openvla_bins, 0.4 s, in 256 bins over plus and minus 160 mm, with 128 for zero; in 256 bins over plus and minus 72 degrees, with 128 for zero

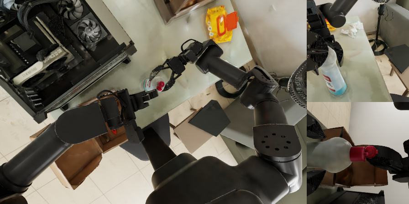R 9 -80 743, -72 69 7, -68 -69 -24, 63. L 5 -37 640, 51 -27 82, -82 14 56, 0. Camera 870, 24 10 -97

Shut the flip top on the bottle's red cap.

128 128 128 128 128 128 107 138 118 119 128 128 128 0
